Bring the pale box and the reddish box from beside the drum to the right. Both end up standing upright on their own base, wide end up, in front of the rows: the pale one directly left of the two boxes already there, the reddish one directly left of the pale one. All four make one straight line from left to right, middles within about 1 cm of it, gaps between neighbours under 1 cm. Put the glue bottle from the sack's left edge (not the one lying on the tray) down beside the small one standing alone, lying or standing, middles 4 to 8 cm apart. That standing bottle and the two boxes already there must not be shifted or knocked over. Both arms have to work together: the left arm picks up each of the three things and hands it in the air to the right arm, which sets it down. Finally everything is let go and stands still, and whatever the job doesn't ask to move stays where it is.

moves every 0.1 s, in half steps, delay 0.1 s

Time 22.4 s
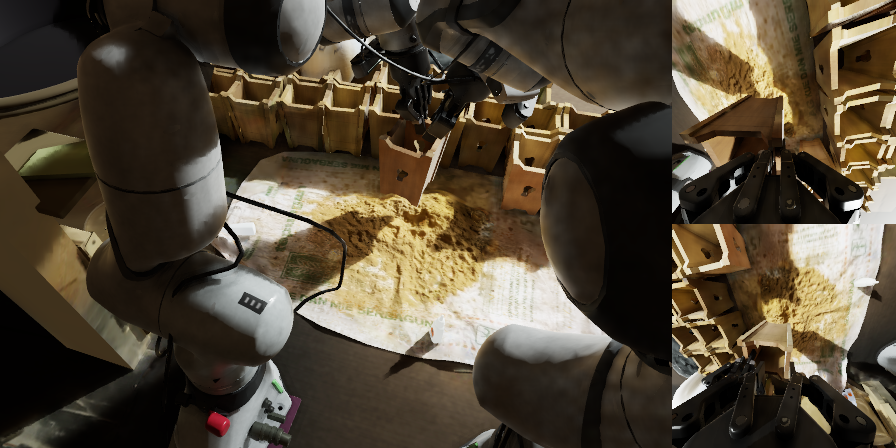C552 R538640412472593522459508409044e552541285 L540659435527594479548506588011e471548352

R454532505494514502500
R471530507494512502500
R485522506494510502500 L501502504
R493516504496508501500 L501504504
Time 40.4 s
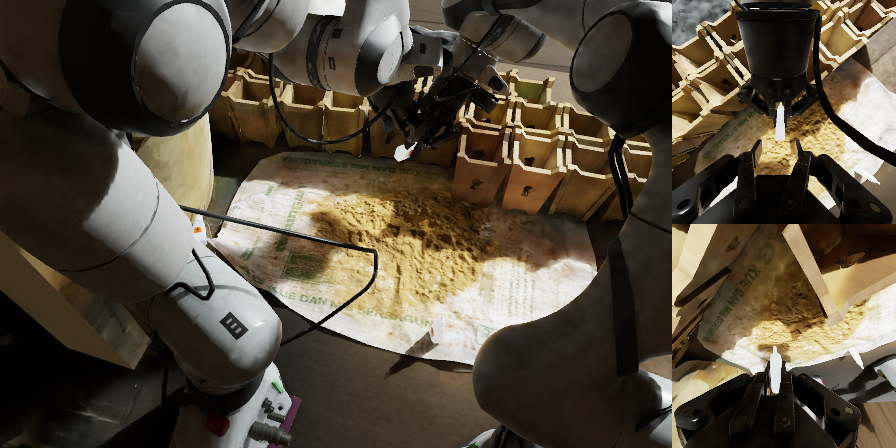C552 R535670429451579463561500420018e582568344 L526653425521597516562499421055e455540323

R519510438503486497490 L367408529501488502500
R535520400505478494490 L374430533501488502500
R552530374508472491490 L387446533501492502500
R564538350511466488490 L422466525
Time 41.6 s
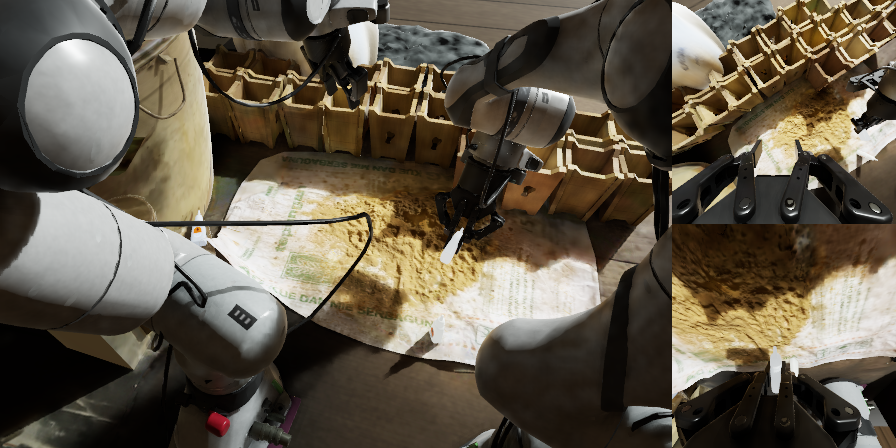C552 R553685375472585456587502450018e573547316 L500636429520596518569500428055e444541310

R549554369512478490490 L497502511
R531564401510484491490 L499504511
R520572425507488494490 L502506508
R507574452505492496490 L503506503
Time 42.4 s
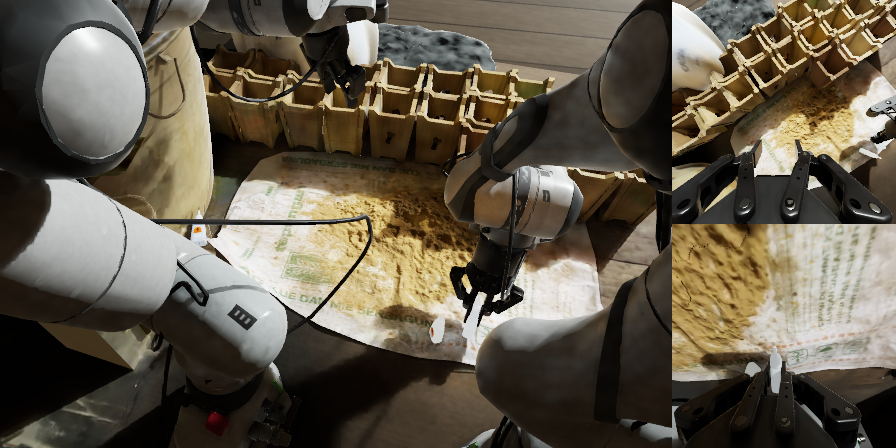C552 R560703349482589459592500460018e570544311 L500636431518597517568500426055e445541312

R490530509 L501498498
R491520511
R492512515
R494510514
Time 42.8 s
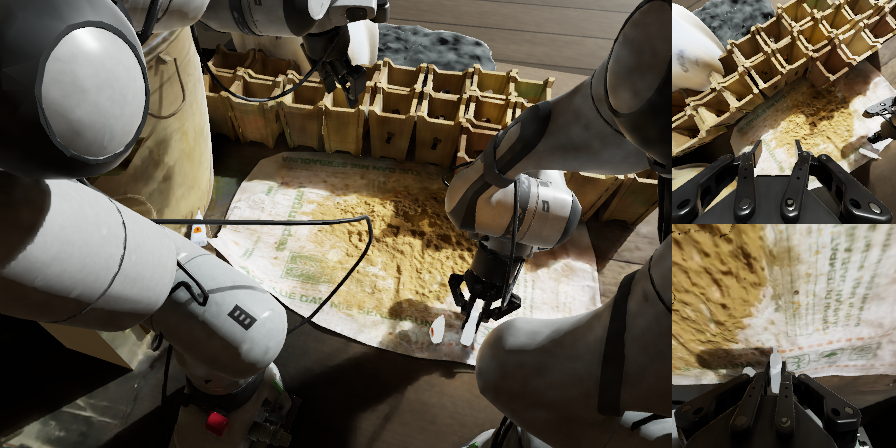C552 R560707348481589458592501460018e573546314 L500636431518597517568500426055e445541312

R494508516
R494510516
R494512514
R493514511
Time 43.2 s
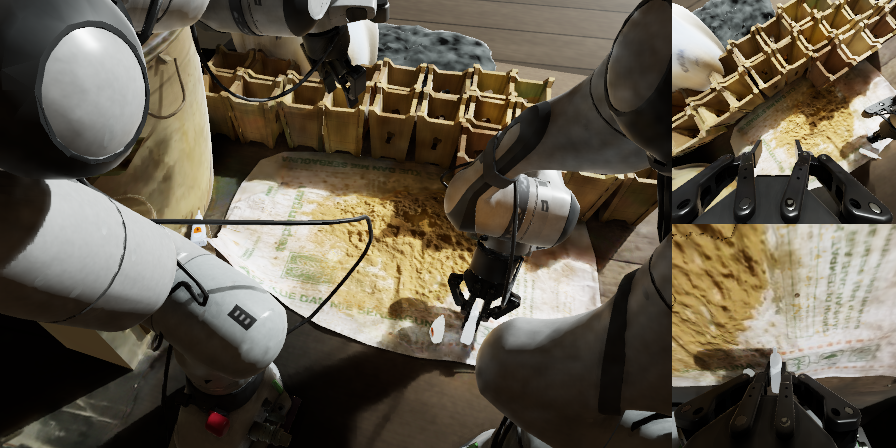C552 R560707349482589458592500461018e573546315 L500636431518597517568500426055e445541312

R493514506
R497512503500500500528
R499508502500500500528
R501504502500500500528
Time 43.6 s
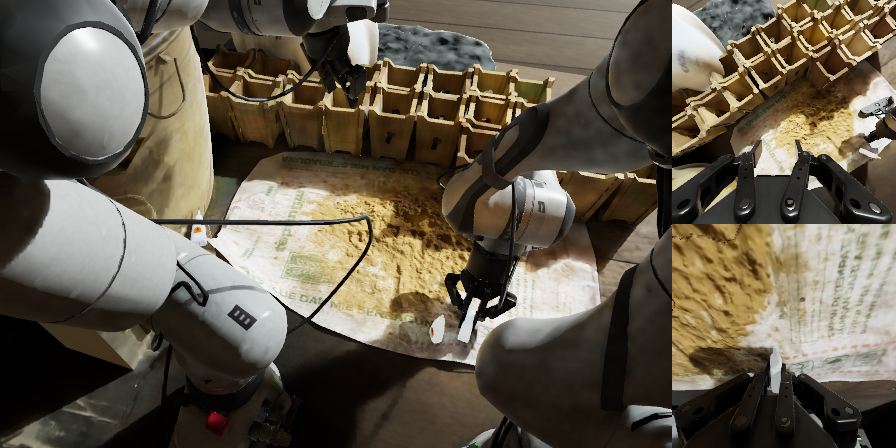C552 R559709350482589458592500461021e575547318 L500636431519597518568500426055e445541312

R501498504500500500520
R505484509500500500512
R506470515
R512438526
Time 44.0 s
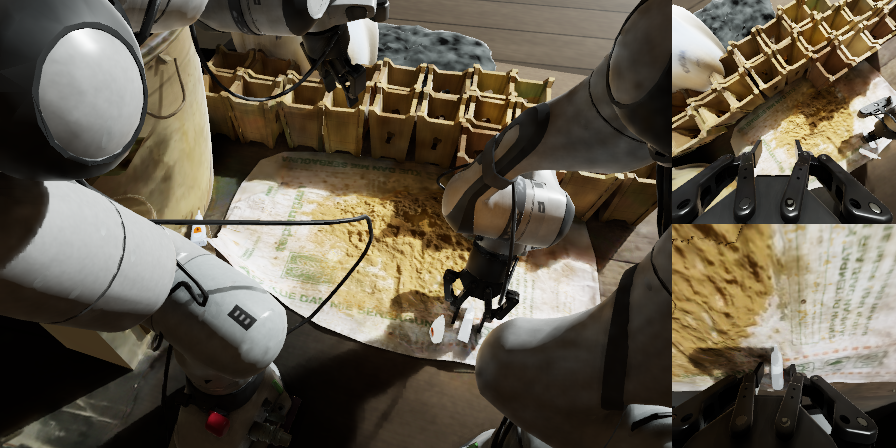C552 R559709351482589458592500461046e575547318 L500635431519597518568500426055e444541311

R517408530
R521374537
R522352539
R520352534
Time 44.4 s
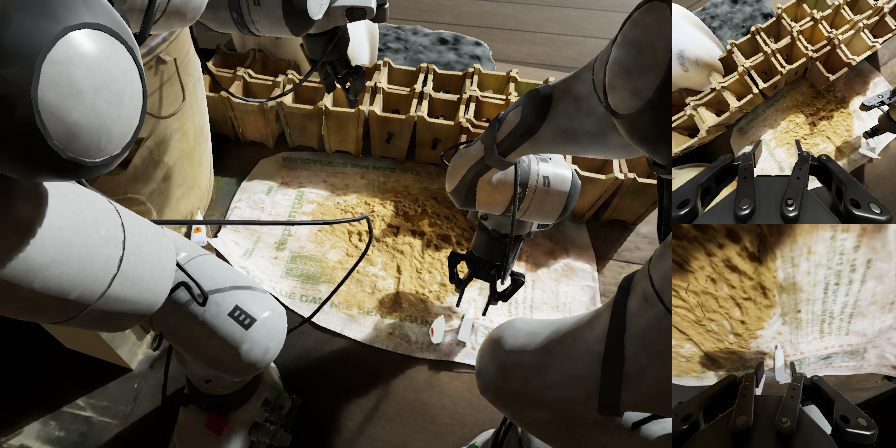C552 R561700357483589458592499460046e571545313 L500636431519597517568500426055e444541311

R516362525
R510396512
R504426501500498506500
R500456492498498507500
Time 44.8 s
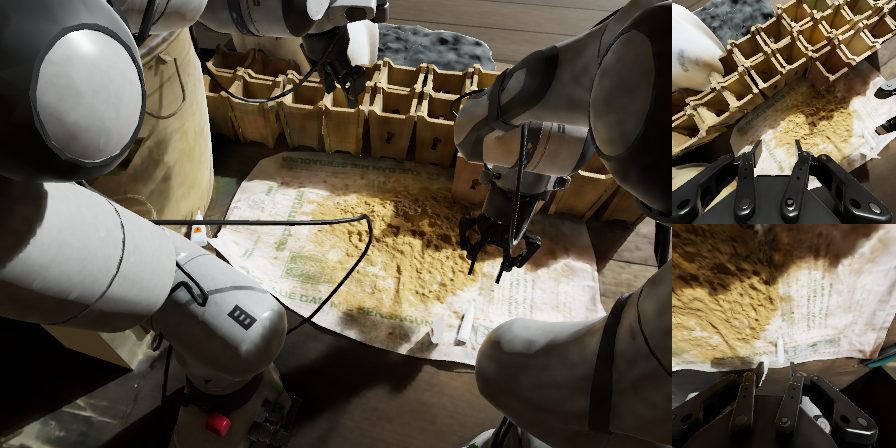C552 R564683363485590459592497460046e565542303 L500636430519597518568500426055e444541311

R496472487498498507500
R494480487498498509500
R494482487498498509500
R494482487498498509500
R494482487498498507500
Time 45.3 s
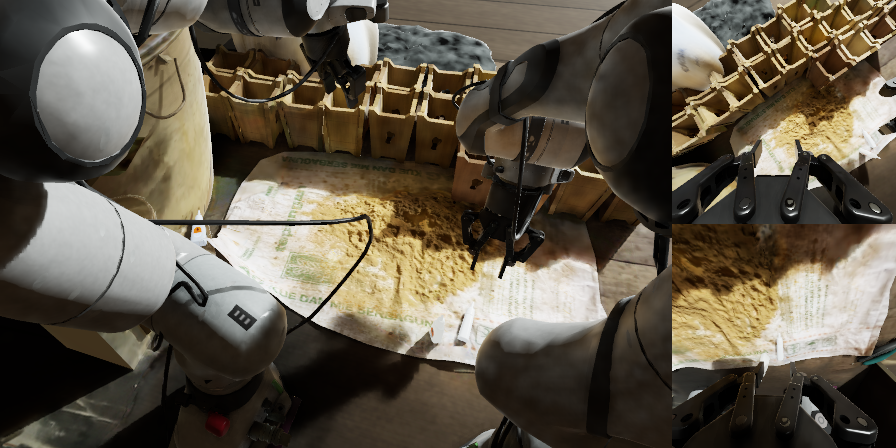C552 R565681363484590459592498460046e563541301 L500636431519597518568500427055e444541311

R497484488498498507500
R500488492
R501492496
hold
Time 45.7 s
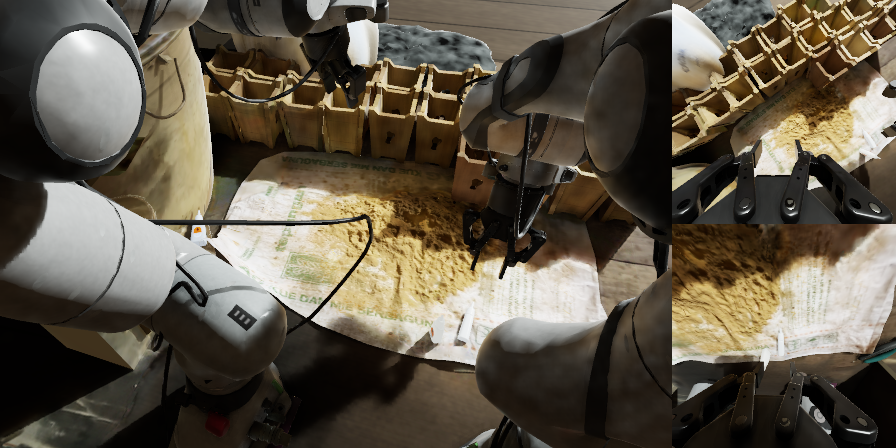C552 R564679362482589458592500461046e563541299 L500636431519597518568500427055e444541311

hold
hold
R498504501
R498504501
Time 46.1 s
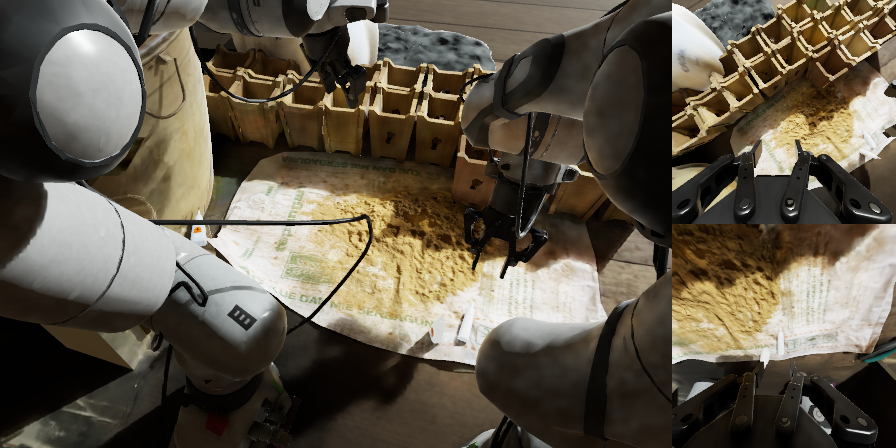C552 R564679362482589458592501461046e562541299 L500636431519597518568500427055e444541311

R498504501
R498504501
R498504501
hold
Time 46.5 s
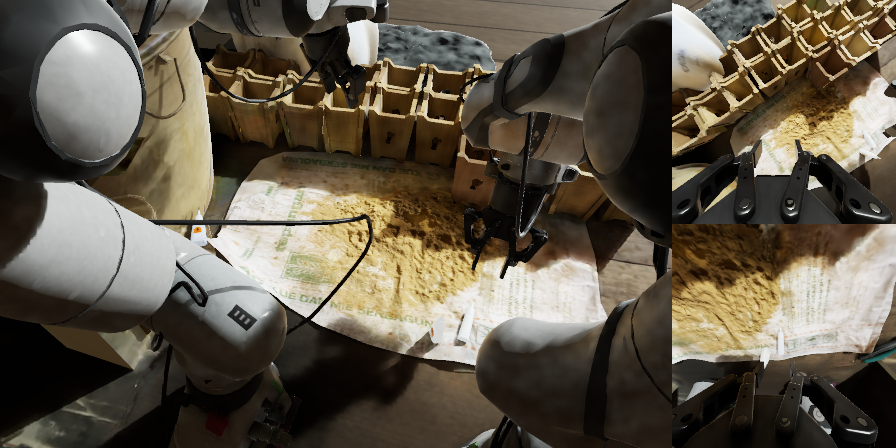C552 R564679362482589458592501461046e562541299 L500636431519597518568500427055e444541311

hold
hold
hold
hold
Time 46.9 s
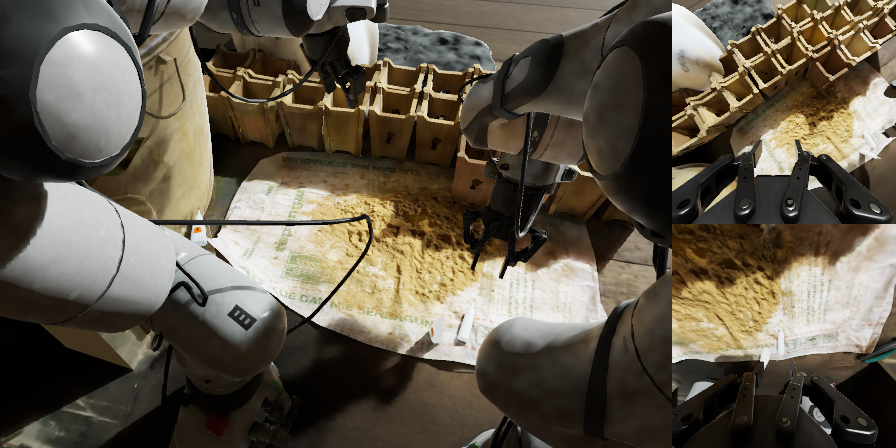C552 R564679362482589458592501461046e562541299 L500636431519597518568500427055e444541311

hold
hold
hold
hold
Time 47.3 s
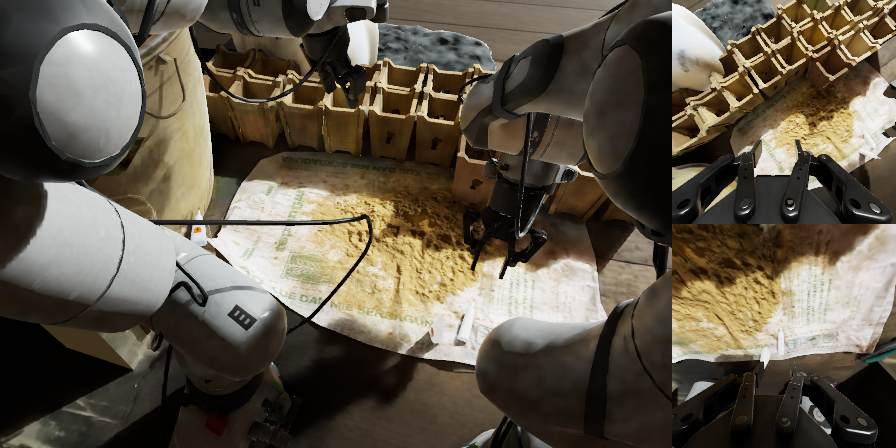C552 R564679362482589458592501461046e562541299 L500636431519597518568500427055e444541311

done
